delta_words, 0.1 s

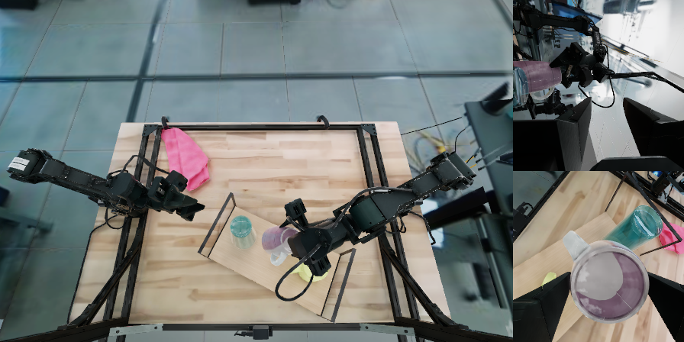R 85 701 118, -60 80 -1, -39 -28 88, 75. L -157 626 193, 93 -29 -21, -28 -96 9, 34. Camera 937, -1 91 42, 100 1 0

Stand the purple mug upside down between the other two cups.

R left 17 down 56 near 5 tipnear 5 cw 5 tipright 16 close 41 L tipaway 0 open 1
